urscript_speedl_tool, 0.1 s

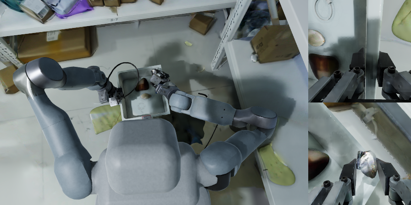R -7 1228 591, -39 51 77, 52 -56 64, 29. L -183 1301 468, 32 95 5, -93 33 -15, 12. Camera 1554, -1 95 32, 100 1 0

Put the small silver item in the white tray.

speedl(in_tool([0.110, -0.168, 0.046, 0.63, 0.29, -0.88]), a=5) # right
rq_move(255) # right
speedl(in_tool([0.000, 0.000, 0.000, 0.00, 0.00, 0.00]), a=5) # left
rq_move(255) # left
